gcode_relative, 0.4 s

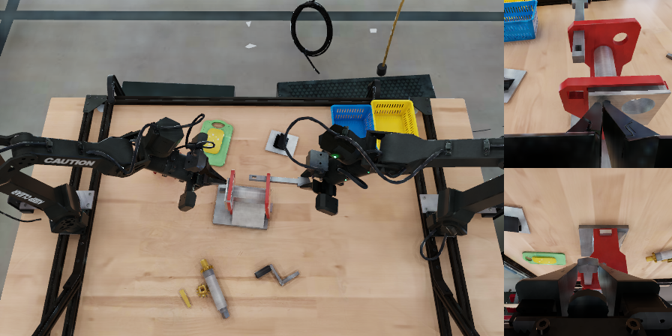R 69 -112 134, 6 62 -78, -99 10 0, 24. L 71 84 129, -9 -84 -53, -99 12 -1, 0. Camera -297 2 1028, 41 1 -91, 1 -100 -1

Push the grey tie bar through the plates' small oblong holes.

T1 G91 G1 X0.1 Y4.1 Z-0.7 A0.0 B0.0 C0.0 S0.0
